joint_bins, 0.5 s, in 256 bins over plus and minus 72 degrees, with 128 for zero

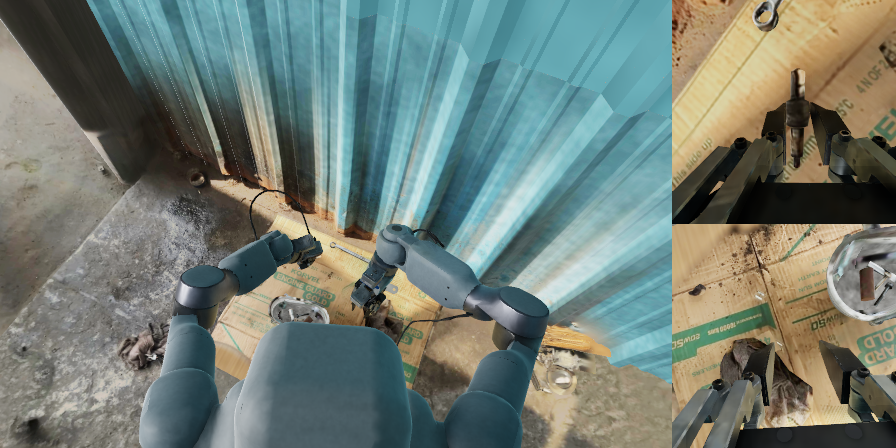R joints -8 63 -55 69 -6 17 -74, 382 -64 161, -34 24 -91, 57 82 0, 39. L joints 10 -75 70 -33 -38 12 23, 602 100 29, 32 -29 -90, -91 -38 -20, 20. Camera -16 -6 1479, 46 2 -89, 7 -100 1

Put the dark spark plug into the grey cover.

128 128 128 128 128 128 128 100 117 145 127 93 126 146 125 0
